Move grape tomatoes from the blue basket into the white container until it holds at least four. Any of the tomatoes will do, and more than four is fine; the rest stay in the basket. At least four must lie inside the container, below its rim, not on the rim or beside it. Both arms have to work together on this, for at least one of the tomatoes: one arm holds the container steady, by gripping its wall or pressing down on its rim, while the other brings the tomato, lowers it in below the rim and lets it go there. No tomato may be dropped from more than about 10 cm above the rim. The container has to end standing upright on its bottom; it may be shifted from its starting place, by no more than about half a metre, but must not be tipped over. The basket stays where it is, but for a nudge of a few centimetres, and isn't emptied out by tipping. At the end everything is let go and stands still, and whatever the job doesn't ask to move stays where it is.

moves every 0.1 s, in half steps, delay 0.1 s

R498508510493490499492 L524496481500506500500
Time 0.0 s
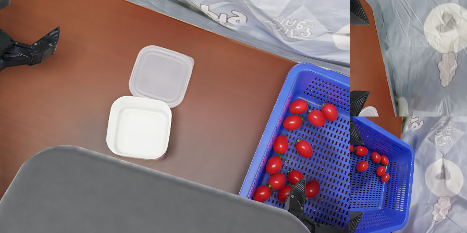C581 R567731262520559578597499476104e537641146 L441733339546561564581501441103e411658219

R494516519487478497492 L546490462500514500500
R500504522494482496493e560506508 L538494465499512498500e462482487
R499504521491482496487e567504509 L538494465499518498489e442476500
R493512517482474496490 L547490454499530503489
R496502520489478496492 L539492462498524501491
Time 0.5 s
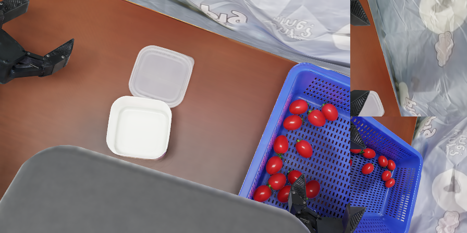C581 R566735264510568573599496491091e547642147 L450730332554560558573500432099e405655217

R498500523491478496487 L538490463500524500484
R494512519485474496489 L547484456500530500488e451478513
R499504521489480496492 L537486466500522500491e453480514
R499502521488478495487 L536486464501524502485
R494510519484472495490 L547482456498530501488
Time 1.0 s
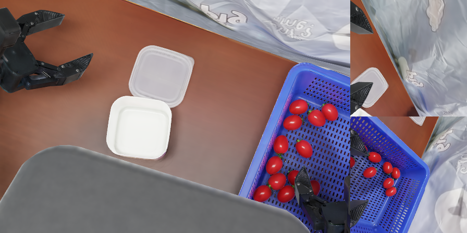C581 R565737268499575566599493509076e558644152 L459727324565560547558500419082e397651219

R500502522489478496492 L539484467500524500491
R500504522489480496487 L536482469500522500486
R496510520485474496489 L547476459499528498488
R500504522489478496492 L538480468500524500491
R502504521488478495487 L538484468500524500486
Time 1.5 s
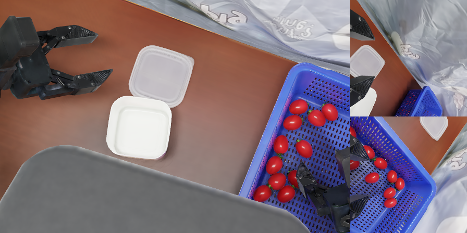C581 R563740270488584553595494531059e570646161 L470722315574560530539499408063e392649222

R496512518484474495489 L549482460500528500488
R502506521491480496492 L539486471502522499491
R500506522489478496492 L539502471502524499486
R497512517482472496494 L547516461500530500488
R502504521489480496495 L538512472500522500491
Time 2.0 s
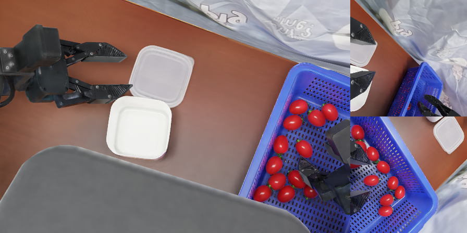C581 R562744273480591537585497552045e580647174 L481720305579560512516499401044e390649228

R501506524492482497500 L526528485502522499493
R498512519489480496500 L520546486500524500500
R503508523491484496500 L515548490498522501500
R503504514496492497500 L511536499502516499500
R500500509 L504532503502510499500
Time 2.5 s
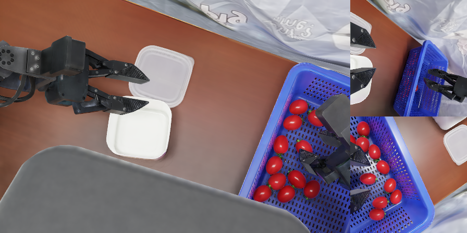C581 R562746277477594526576500565041e585648186 L488729299581559496496498400034e393653237

L501528502500506500500
L503522501500506500500
L504516500
L503514501500504500500
L503514501
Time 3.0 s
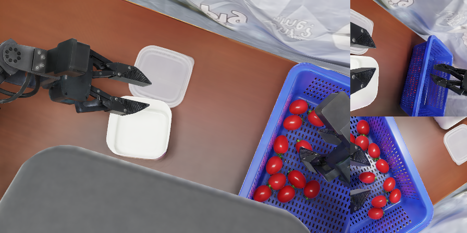C581 R562746278478594526576500565041e585648187 L488735299580559491490499400034e396655242

L503514501500504500500
L504512498
L504508500
L504504500
hold
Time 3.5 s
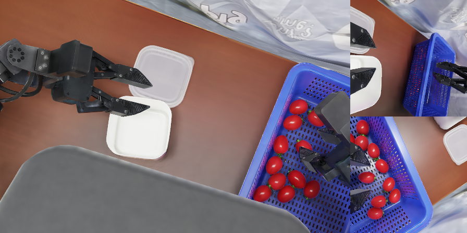C581 R562746278477594526576500565041e585648188 L488738299580559490488498401034e397656244

hold
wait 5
R497518499500486500500 L500508500500502500500
R496536500500474500500 L503514501
R504554498499482498504 L505524502500504500500
R506562499499492498500 L507528501
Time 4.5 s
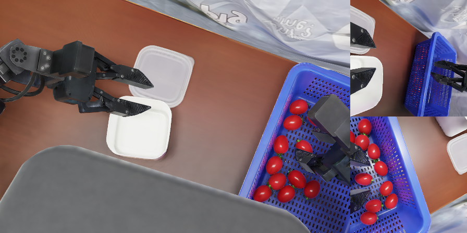C581 R561751278474594524568500573041e585648190 L488740299580559489487499401034e399657245

R499560498 L505530502
R500552500 L504530503
R503540501 L501526502
R501532502 L501522502
R501516502499500498474 L501510502
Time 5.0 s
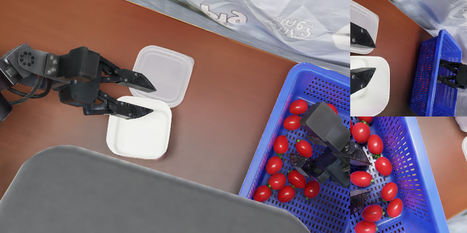C581 R561764278474594522566500575045e581651195 L489747299580559488486499401034e403659249

R501504502500500500474
R501500502500500500480
R502500499500502500492
R503500501500502500492
R500500500500500500492
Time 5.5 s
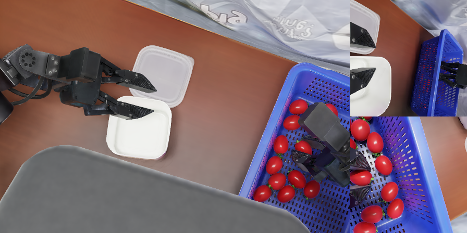C581 R561765278474594522566500575027e581652196 L489748299580559488486499401034e404659249

R493470499 L501500502499502498466
R487442497500502500490 L500500500499502498466
R486428498 L500500500500500500476
R491456496 L501500497500500500495
R489456496499504503490
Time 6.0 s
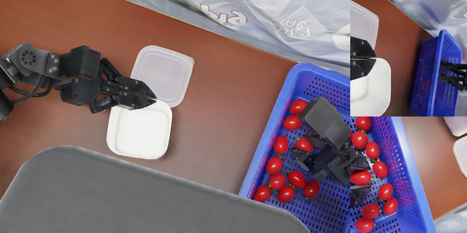C581 R559755278475594523567500574027e583650192 L490748300580559488486499401002e405659250

R485446492497506504490
R483438497
R487454496501502502490
R485466496499504503490
R485472496
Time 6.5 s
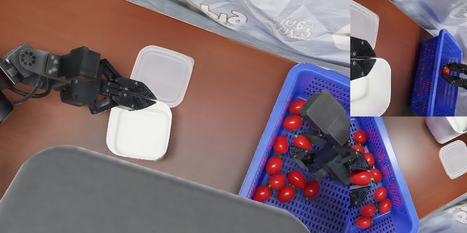C581 R555743278473594523570502572027e586647189 L489748299580558487485499401002e405659250

R484474499
R487480497
R492486497500502500490
R494488496
R495488498
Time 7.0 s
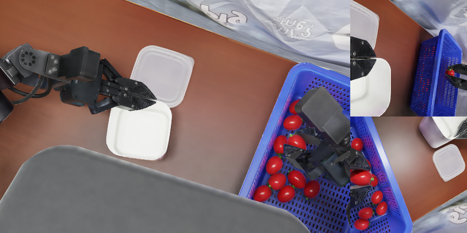C581 R552738277473594523570503571027e586647188 L489748299580558487485499401002e405659250

R493488499
R493488499498502501490
R496490500
R496494502
hold
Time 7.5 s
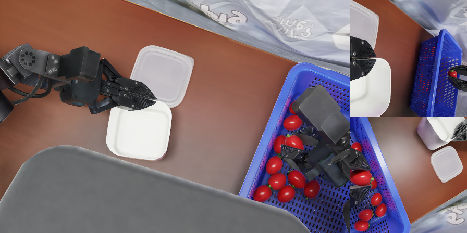C581 R550735277473594522571504570027e585648188 L489748299580558487485499401002e405659250

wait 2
R471494505
R442488509501504502490
R430486513
R432490512499502503490
R430490513499504503490
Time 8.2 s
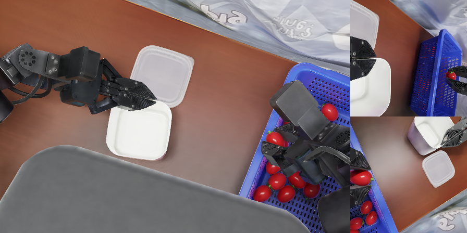C581 R542733278473593523573504569027e581651190 L489748299580558487485499401002e405659250

R422488514500504504490
R448492508
R449492510501502502490
R441494512500506500490
R421492513499504503490
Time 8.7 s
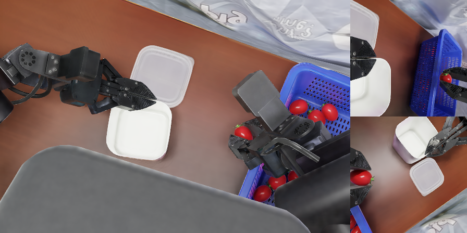C581 R526731281472593523576506565027e572657196 L489748299580558487485499401002e405659250

R446494509
R451498509501502502490
R442502509499506503490
R421502508498506505490
R448502504
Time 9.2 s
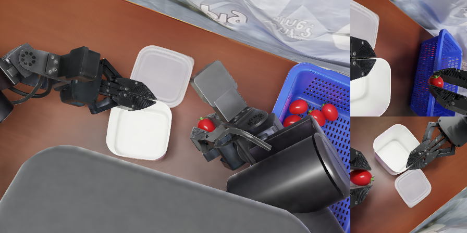C581 R512730283471593524578508563027e562661200 L489748299580558487485499401002e405659250

R450514503498502501490
R445528505498504501490
R426532504497504504490
R453522501
R458530501497504504490
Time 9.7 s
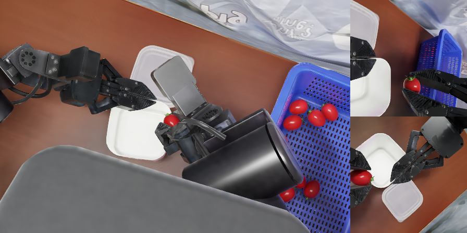C581 R496734286470592524580510559027e548664203 L489748299580558487485499401002e405659250

R455546504499506503490
R446554500497506504490
R465536497
R470540499496504502490
R467554505498506501490
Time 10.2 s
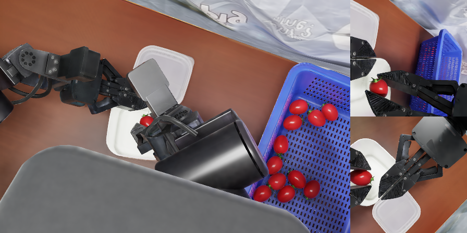C581 R486744287469592525582512556027e538664204 L489748299580558487485499401002e405659250

R470546497
R478538496
R479538504
R488524504500500500514
R500508504500500500509
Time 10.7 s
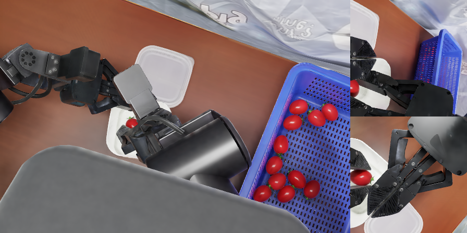C581 R479754287469592524583514554027e535664207 L489748299580558487485499401002e405659250

R502500504502500499506
hold
hold
hold
R512476483
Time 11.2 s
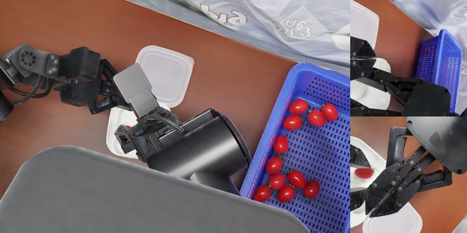C581 R479755288469592525583514554035e535664208 L489748299580558487485499401002e405659250

R523452466
R545432469
R560420481e565498483
R575416503e572496502
R589418521
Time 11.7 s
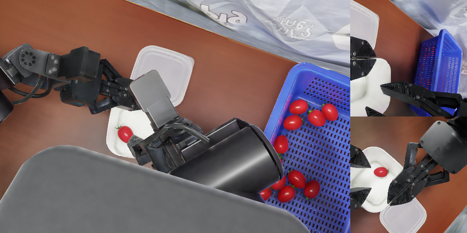C581 R488740282468592523583515554035e544664202 L489748299580558487485499401002e405659250

R555450520
R520484513
hold
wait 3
R505500502499500503500e504500498
R517502507501504506500e507500487
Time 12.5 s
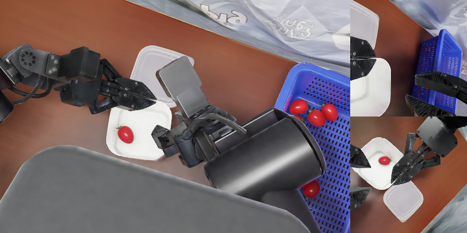C581 R497732285468592525583514554035e552663203 L489748299580558487485499401002e405659250

R538504519505510506500e510498470
R560508517507514510500e512498456
R579508514510512511500e515494441
R605510504511510508500e518490433
R619510487511506504500e520486428
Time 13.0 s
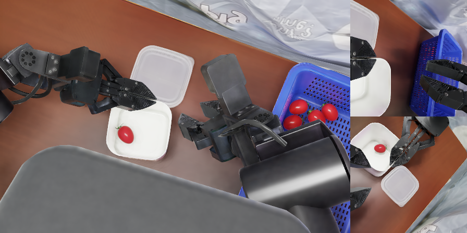C581 R510732290463587534585517549035e555662194 L489748299580558487485499401002e405659250

R632510470508500498500e522482424
R636508450505494493500e522476424
R636506432503488487500e523472426
R627504414497482486500e522468428
R617504403492478484500e520468436
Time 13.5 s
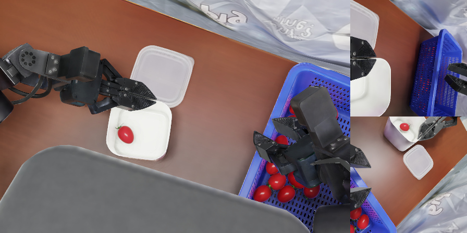C581 R542732280464586537582510556035e560657177 L489748299580558487485499401002e405659250

R602502404489478483500e518470446
R585502411487480484500e516472456
R563500428489484487500e513478467
R538498456492492493500e508486480
R515500481e503494492
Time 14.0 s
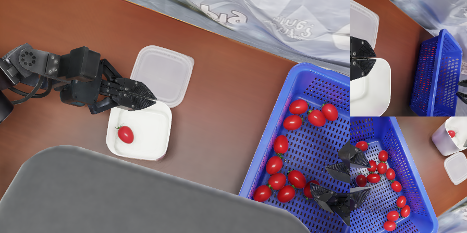C581 R563732260469592523572506569035e564651166 L489748299580558487485499401002e405659250

R504500496
hold
hold
hold
R501530497501490497510
R501560497504482494510
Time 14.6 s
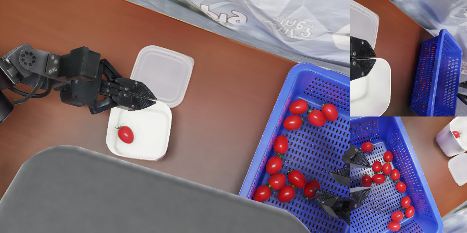C581 R564732259470593522571507570035e565650165 L489748299580558487485499401002e405659250

R500558496502484495507
R499558498500484496507
R501566502502482495505
R501574502502482495500
R501546502501490497500
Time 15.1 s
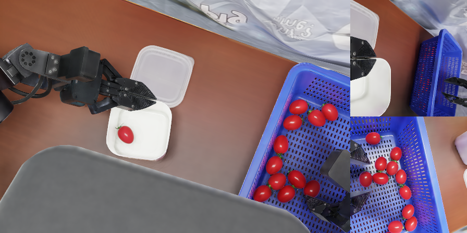C581 R564749258471594519559501581047e568651169 L489748299580558487485499401002e405659250

R501546502
R502560504
R496550502
R496534504
R496530506
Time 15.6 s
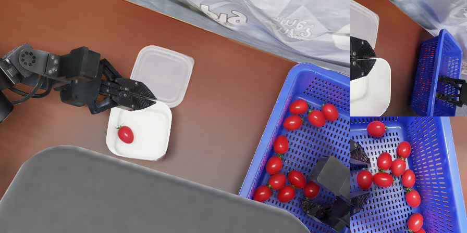C581 R565762257472594518556500583048e568654175 L489748299580558487485499401002e405659250

R497520504500500500471
R496506504500500500471
R496500506502500499478
R497500504502500499484
R497500504501500502484
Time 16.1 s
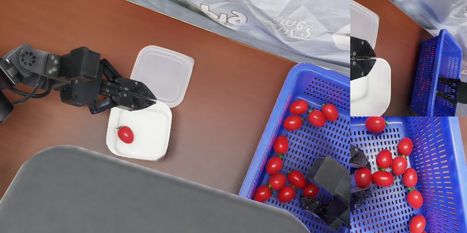C581 R565765258472594519556500583035e567655177 L489748299580558487485499401002e405659250

R496500502501500502484
R491468509
R486438516500502500490
R480420523501506502490
R474416524499508503490
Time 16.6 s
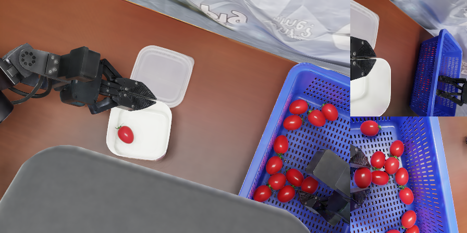C581 R562757260472594519557501582035e567654175 L489748299580558487485499401002e405659250

R461416529499508503490
R449418532500510504490
R447436529500508504490
R453452523502506504490
R471476514
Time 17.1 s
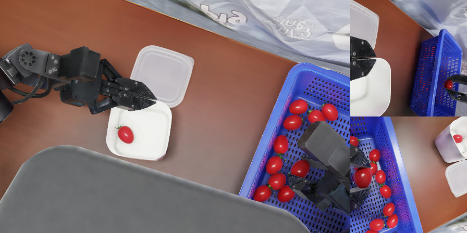C581 R553739266471594520564503577035e563655173 L489748299580558487485499401002e405659250

R490492507
hold
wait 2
R481492521498502501490
R461482542498506501490
R450478552501506502490
